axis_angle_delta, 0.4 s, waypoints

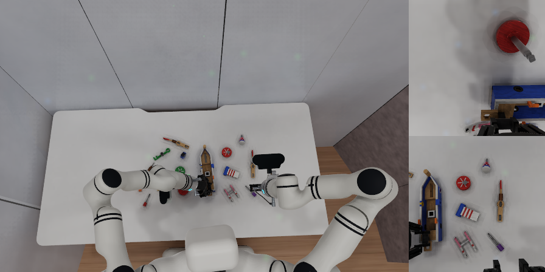R 280 -184 205, 19 4 -98, 5 -100 -3, 30. L 311 -4 66, 4 -50 -87, 100 8 0, 24. Camera 68 22 1350, 34 -1 -94, -3 -100 0

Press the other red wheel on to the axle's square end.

right position: 0.0 0.0 0.0; rotation: -0.08 -0.99 -0.14 0.1; gripper: 3.0
left position: 0.1 1.1 3.4; rotation: -0.13 -0.47 -0.87 8.8; gripper: 0.7
